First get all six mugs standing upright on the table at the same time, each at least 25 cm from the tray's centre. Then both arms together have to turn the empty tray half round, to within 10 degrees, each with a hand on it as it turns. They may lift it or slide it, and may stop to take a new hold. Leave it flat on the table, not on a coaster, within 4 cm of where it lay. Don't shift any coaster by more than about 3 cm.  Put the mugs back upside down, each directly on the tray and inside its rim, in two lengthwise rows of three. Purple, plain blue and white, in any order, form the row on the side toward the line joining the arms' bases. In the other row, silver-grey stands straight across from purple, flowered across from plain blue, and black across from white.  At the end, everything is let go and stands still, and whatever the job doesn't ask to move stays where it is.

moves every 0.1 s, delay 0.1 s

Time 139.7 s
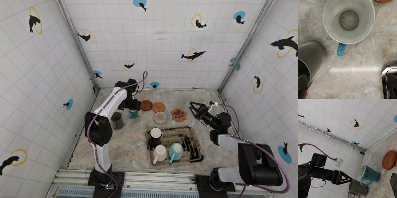C549 R561654375432491572524591533096 L466678382498599515600503495095

L506493523511495497500
L507492522512497497500
L507492522512498497500
L507491522511499497500
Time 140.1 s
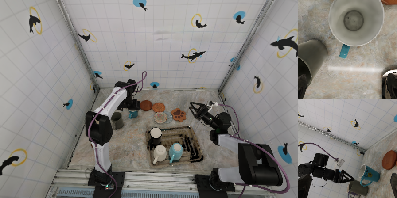C549 R561654375432491572524591533096 L465679382496599514600504501095

L507490522512500497500
L508490522512500497500
L508490523512500497500
L508490522512500497500
L508490522512500497500
L507490522512500497500
L508490522512500497500
L508490522512500497500
L500500500500500500500
hold
L501499502
L503498508504500499500
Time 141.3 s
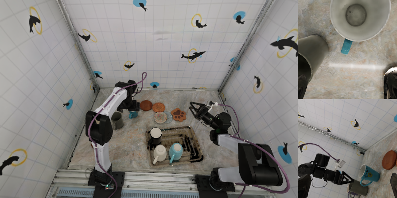C549 R561654375432491572524591533096 L464680379495599509600505501095

L504496511506500498500
L504496513507500498500
L505496514507500498500
L505496514507500498500
L505495514507500498500
L505495514507500498500
L505495515508500498500
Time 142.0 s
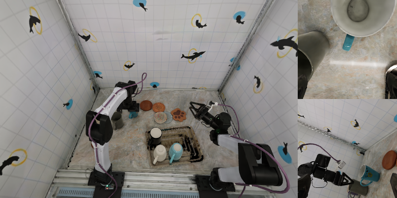C549 R561654375432491572524591533096 L464680379494600507600506500095

L505494515508500498500
L505495515508500498500
L511498534515500496500
L516501553522499494500
L518505558524499493500
L518507557523499494500
L514500546520499495500
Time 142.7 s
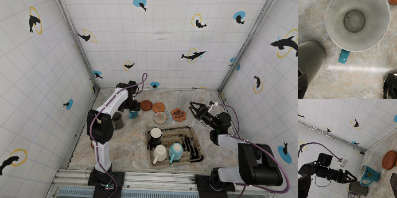C549 R561654375432491572524591533096 L465684384496599513600504501095

L512494538517499495500
L508492524512499497500
L505494514508499498500
L505494513507500498500
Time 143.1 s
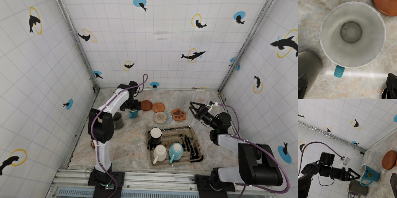C549 R561654375432491572524591533096 L467686388497598517600503502095

L505494514508500498500
L506493516509500498500
L506492516509500498500
L506491517509500498500
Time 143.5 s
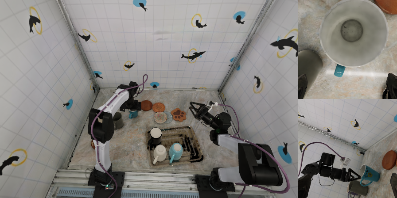C549 R561654375432491572524591533096 L466687387497599516600503502095

L506491517509500498500
L506491517509500498500
L506491517509500498500
L506491517509500498500
L506491517509500498500
L506491517509500498500
L506491515508500498500
L506492514508500498500
L505493511506500498500
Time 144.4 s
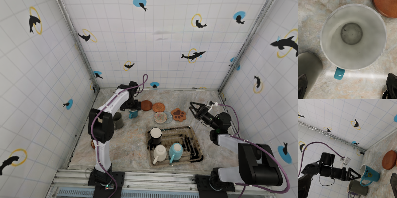C549 R561654375432491572524591533096 L467687389497598519600503502095

L504493509505500498500
L503493507504500498500
L503493506504500498500
L504493506504500498500
L504493506504500498500
L504494506504500499500
L504494506504501499500
L504494506504501499500
L503494506504500498500
L503494506504500498500
L503494505503500499500
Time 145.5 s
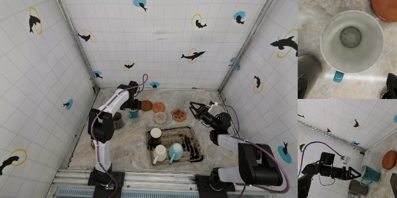C549 R561654375432491572524591533096 L467686390497598521600502503095

L503494505503501499500
L503494504503501499500
L503494505503500499500
L503494505503501499500
L503494505503501499500
L503494505503501499500
L504502513505502498500
L506510522507503498500
L506519525507503499500
L505529524504504500500
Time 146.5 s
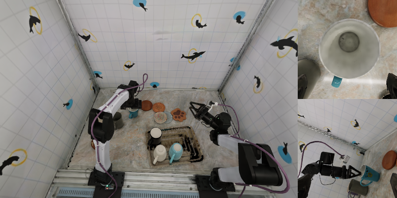C549 R561654375432491572524591533096 L468687393498597524600501503095

L503532524502504500500
L502529526503504500500
L501523527503503500500
L500516527504502499500
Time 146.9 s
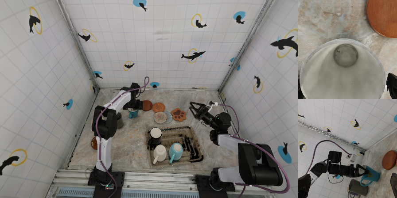C549 R561654375432491572524591533096 L469696398498597525600502501095

L501507522504502499500
L501499518505502499500
L502494513505502499460
L502495511504502499460
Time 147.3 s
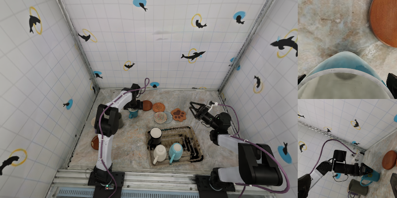C549 R561654375432491572524591533096 L469700402498597525600502501087

L502496510504502499460
L502495510504502499460
L502495510504502499460
L502495510504502499490
